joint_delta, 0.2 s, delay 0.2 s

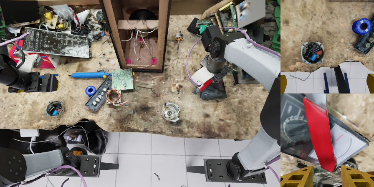R joints 14 108 80 -56 13 -114, 370 -255 92, 16 -19 -97, 79 61 1, 29. L joints 23 81 78 -76 6 21, 258 399 209, 22 -1 -97, 2 -100 2, 93. Camera 0 -6 726, 41 7 -91, 3 -100 -7

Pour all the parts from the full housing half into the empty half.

R499499499495503501501
